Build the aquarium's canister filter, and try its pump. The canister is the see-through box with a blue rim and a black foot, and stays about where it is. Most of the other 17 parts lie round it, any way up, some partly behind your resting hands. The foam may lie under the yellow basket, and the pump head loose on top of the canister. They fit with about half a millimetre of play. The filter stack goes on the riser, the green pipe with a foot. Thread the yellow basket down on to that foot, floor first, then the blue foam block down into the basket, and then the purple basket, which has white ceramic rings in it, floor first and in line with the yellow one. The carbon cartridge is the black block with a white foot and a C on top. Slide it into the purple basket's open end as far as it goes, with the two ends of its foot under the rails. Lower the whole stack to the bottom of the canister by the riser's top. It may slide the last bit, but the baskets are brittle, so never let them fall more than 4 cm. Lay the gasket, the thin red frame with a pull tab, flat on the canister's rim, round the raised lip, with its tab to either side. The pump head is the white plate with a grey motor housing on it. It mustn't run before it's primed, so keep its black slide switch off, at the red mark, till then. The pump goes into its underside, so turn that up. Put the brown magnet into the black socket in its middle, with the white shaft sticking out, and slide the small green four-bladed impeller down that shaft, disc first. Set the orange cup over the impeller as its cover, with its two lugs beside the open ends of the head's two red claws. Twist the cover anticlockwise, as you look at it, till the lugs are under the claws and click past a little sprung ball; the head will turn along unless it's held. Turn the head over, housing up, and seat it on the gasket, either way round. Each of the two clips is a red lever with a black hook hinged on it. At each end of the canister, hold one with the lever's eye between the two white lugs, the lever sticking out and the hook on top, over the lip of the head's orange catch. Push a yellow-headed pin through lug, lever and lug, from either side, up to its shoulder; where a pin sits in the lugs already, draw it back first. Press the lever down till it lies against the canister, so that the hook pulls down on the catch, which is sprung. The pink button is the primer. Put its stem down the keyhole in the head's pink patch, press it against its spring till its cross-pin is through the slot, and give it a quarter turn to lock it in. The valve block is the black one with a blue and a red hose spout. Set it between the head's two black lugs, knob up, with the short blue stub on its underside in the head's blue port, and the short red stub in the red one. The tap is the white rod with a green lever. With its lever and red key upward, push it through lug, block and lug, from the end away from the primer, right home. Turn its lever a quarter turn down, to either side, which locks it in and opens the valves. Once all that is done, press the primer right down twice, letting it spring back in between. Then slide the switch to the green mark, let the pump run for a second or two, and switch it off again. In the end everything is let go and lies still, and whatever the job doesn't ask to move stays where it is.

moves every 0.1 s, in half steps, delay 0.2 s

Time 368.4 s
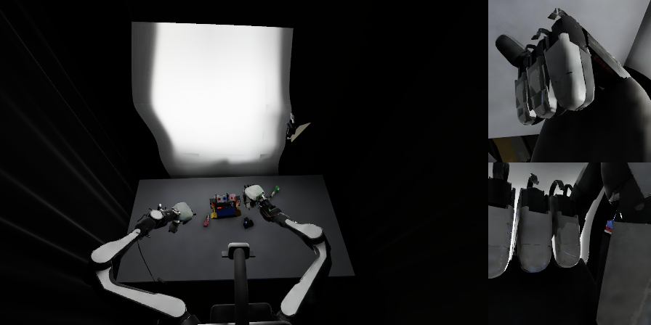C552 R509784404429570498523520405000 L422781365514587453564528572040

L523524513504538491500
L526522515507536490500
L529518515508534489500
L532516517510534487500
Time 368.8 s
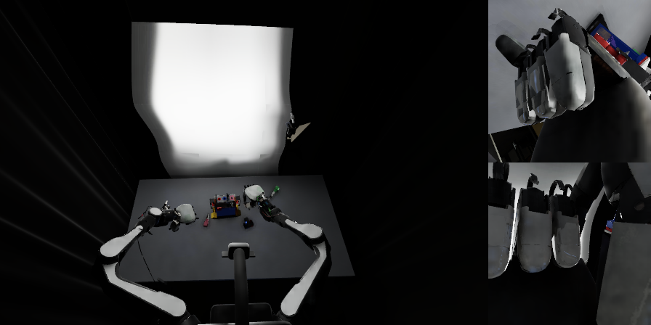C552 R509784404429570498523520405000 L425785367504589454581524553040

L534514518512534487500
L534510521516532485500
L537506521518530483500
L537502521518528483500
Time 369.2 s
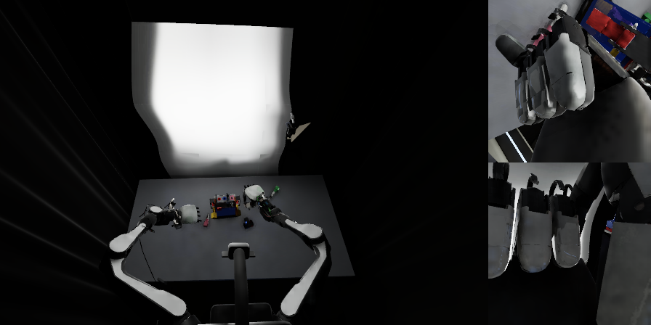C552 R509784404429570498523520405000 L431788372500593464594512531040

L537500521519526482500
L537496521522526481500
L537494521522524481500
L537490521525522481500
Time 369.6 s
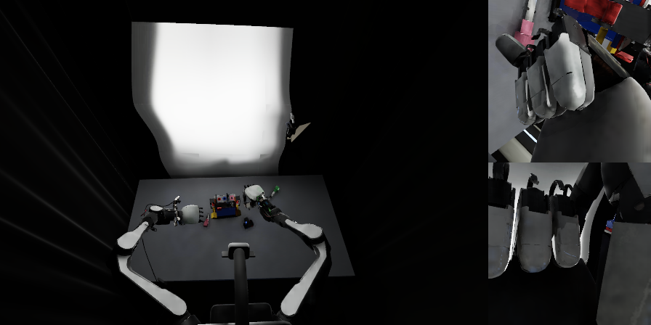C552 R509784404429570498523520405000 L436787376504597477599500516040

L536488522526520479500
L535484519526518479500
L534482518527518481500
L534482515527516481500
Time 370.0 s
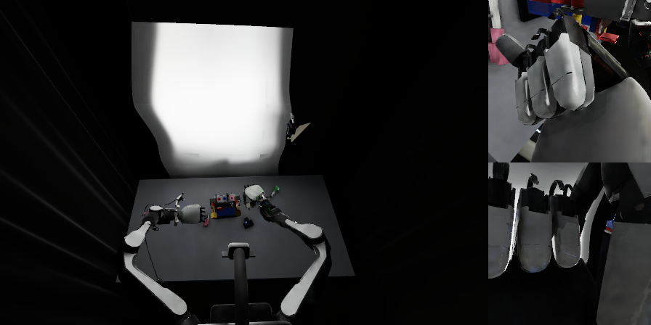C552 R509784404429570498523520405000 L442784381515599496599485498040

L529482515526516482500
L521502509514510488500
L513518502504504495500
L508526499
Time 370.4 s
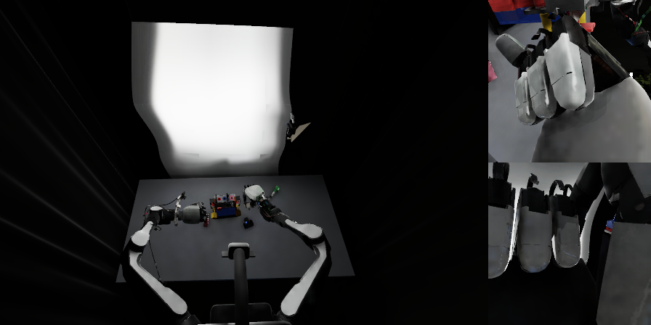C552 R509784404429570498523520405000 L447780384525596510596476485040

L508522499502502501500
L506518502
L506518502
L504518501
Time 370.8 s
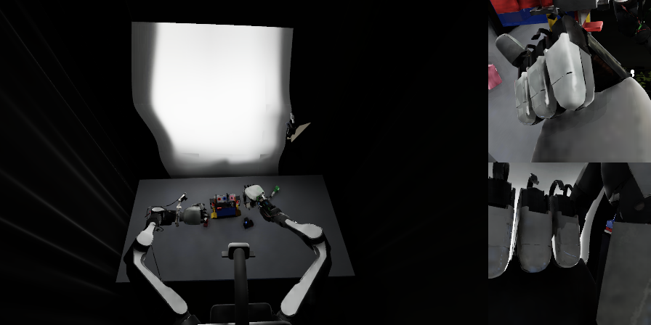C552 R509784404429570498523520405000 L448784385526596511596476484040

L506514499
L506508499
L504502501
hold
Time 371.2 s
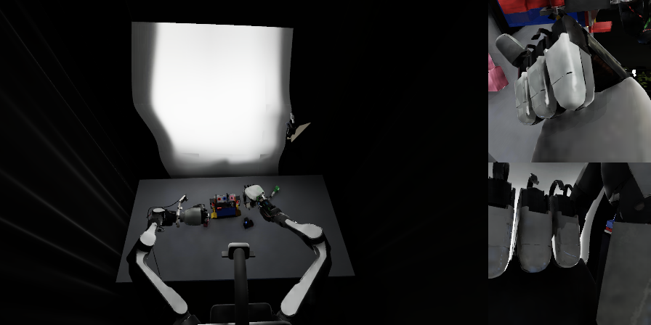C552 R509784404429570498523520405000 L448787385526596511596476484040

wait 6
L506502489501498506494
L510504480502498511494
L516506459503496520500
L516504452503494525500
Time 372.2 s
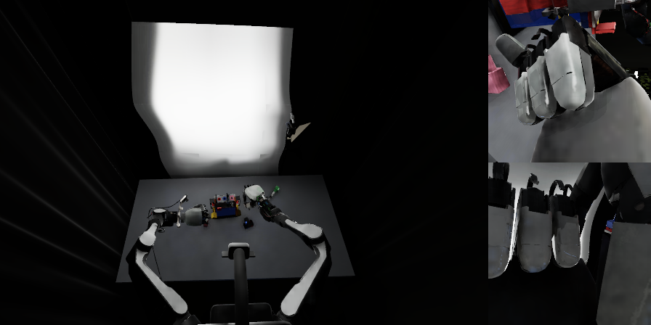C552 R509784404429570498523520405000 L449787384524596512596478484040

L506500462501496518500
L503502470502496517500
L499508474505496516500
L502508471504496515500
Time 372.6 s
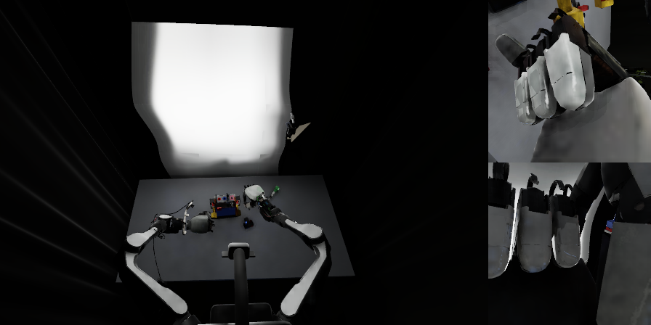C552 R509784404429570498523520405000 L453789376510598514599492487039

L505506474502498511500
L500512487500498507500
L494514498
L496516502
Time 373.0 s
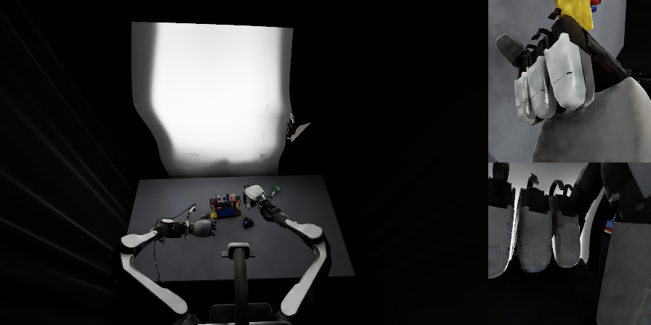C552 R509784404429570498523520405000 L455790372504599516599498488039

L499516502
L500516503
L500516503
L500510500500500500463
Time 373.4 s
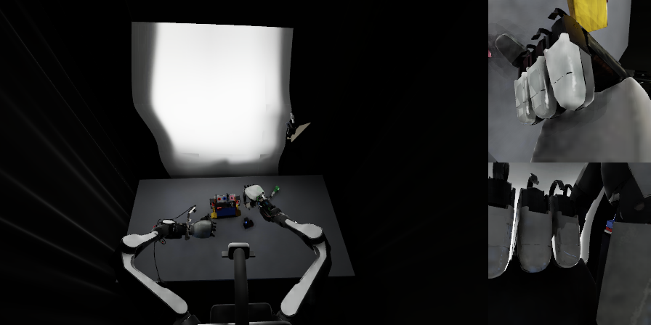C552 R509784404429570498523520405000 L454793372502599516599500488038

L501504498500500500463
L501502498500500500477
L500500500500500500486
L500500500500500500486
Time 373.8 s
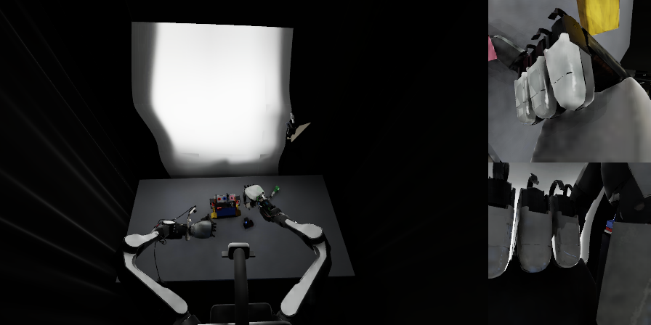C552 R509784404429570498523520405000 L454795372502599516599500488018

L500500500500500500486
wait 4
R498470506504500505500 L496478502
R495440514507500508500 L494454505500498503490
R494420515510500510500 L467450520504492505490
R494404521513500512500 L445456533506486509490
R497404518512500514500 L432468536504484511490
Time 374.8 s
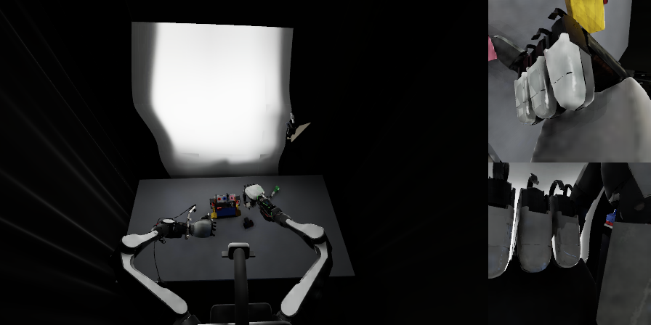C552 R508780404428569498523522405000 L454791372502599515599500489018

R498406513510500513500 L428468538506482512490
R497406510512500511500 L432470536506482509490
R498408506512500511500 L431472535504482511490
R500408503510500513500 L437472533502480507490
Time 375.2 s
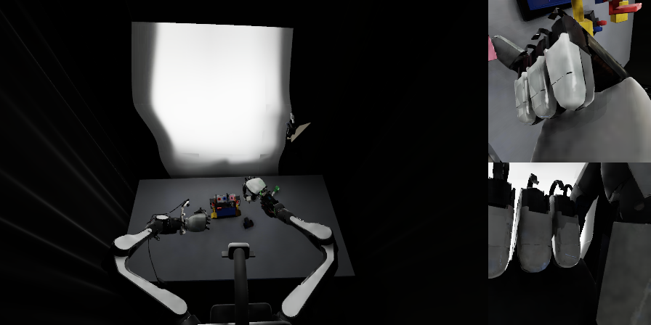C552 R507765406423564503521529407000 L443785378495598517600506498018

R502408501510500513500 L444472531501480506490
R503408500512500511500 L448474529501480506490
R501410496512498511500 L465474526499476502490
R497408490510496510500 L477474520495474496490
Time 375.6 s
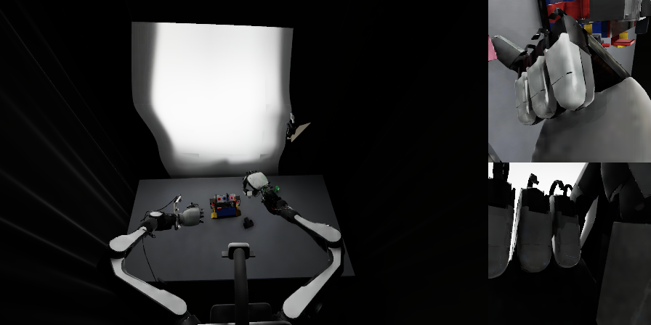C552 R507750406419558506519536409000 L433781383489598516599510511018

R499426492508498509500 L488478513495480496490
R487442490506494502540 L500480510493478492490
R477454487502488494540 L506478512491472488490
R461468488499484484540 L513472512489468484490
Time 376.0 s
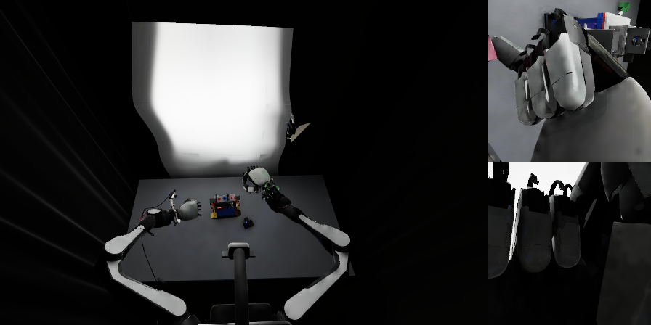C552 R507737405416554507519542411004 L429777387489599509596508528018

R453482492497482478540 L514470511489468484490
R450494493493482472540 L516468509489468484490
R454498495493484470540 L517468508488468483490
R461492498495486466540 L517468508489470482490
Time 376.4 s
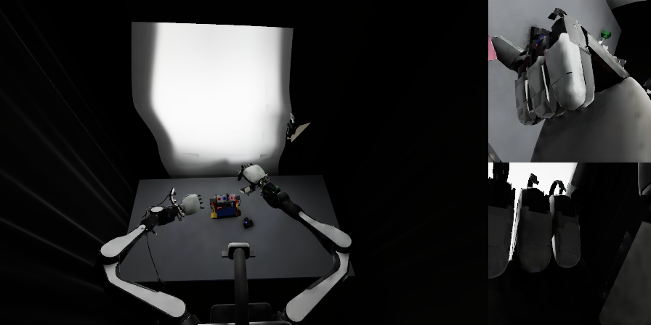C552 R501735403423564498533537413041 L432773389498600500589502545018

R468488499495488466535 L515466506492470481490
R478480503497490465525 L516466505490470480490
R485476504497494465516 L519464502489470479490
R492472507497496465510 L520462503491472478490
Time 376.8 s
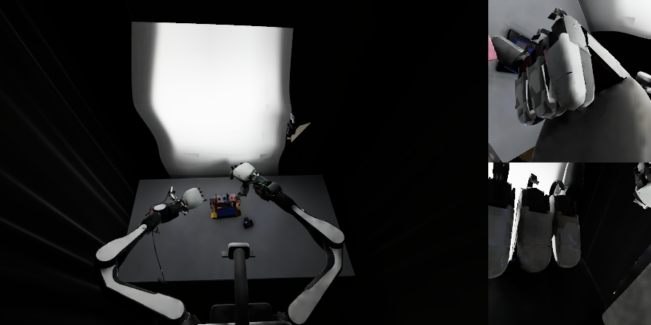C552 R497736402442580489548523415080 L437767389513599492577495563018

R498472506498498463507 L519462502493472480490
R504478508495502464505 L520462500491472476490
R507482508495504464500 L520460500491472476490
R509488504494506465500 L520460500491472476490
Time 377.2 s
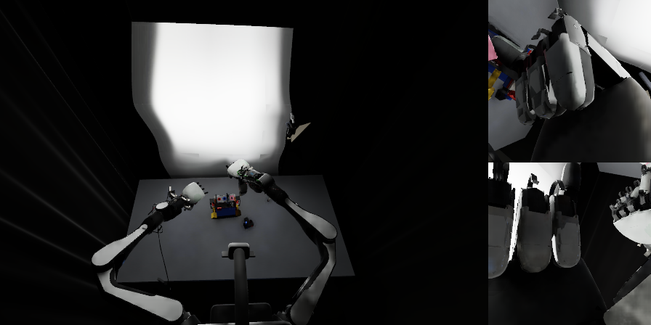C552 R498734403465592486553507415089 L442760390530595489562489577018

R510490503494506465500 L520458500491472476490
R513486500492508464500 L523458500491474473490
R514484498492510464500 L521456499492474471490
R514476495494510465500 L521454499492474471490
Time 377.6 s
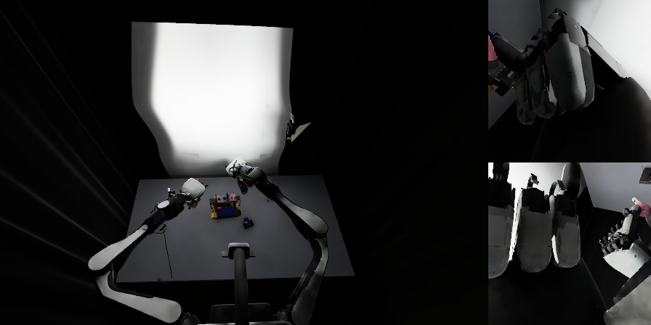C552 R502734404488598482548490413089 L447753390549587490545485588018

R513472492493512467500 L518454499493474472490
R514464488493514467500 L518454499495476474490
R515460484493514467500 L516454499497478475490
R513454477494516468500 L516452499495478474490
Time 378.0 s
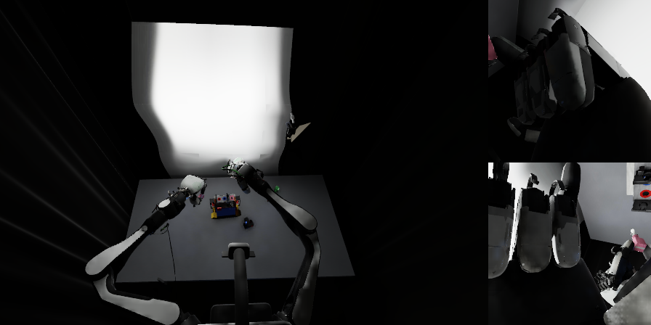C552 R507731403510597476537474411089 L453744389568573495525484595018

R512452474494518468500 L516450499495476474490
R511446468493518470500 L523452500493478470490
R509442464493520470500 L528454503495480471490
R504466468491522473500 L542460511493482472490
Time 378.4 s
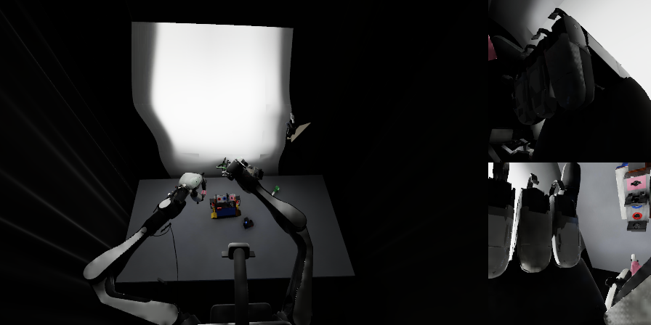C552 R512725399529591469519463409089 L457735389581559504507484599018

R499492472488526476500 L555466519492484474490
R495504484491516488500 L573474520493490477490
R493506492496506495500 L580480520493496482490
R495502496 L568486519494498488490
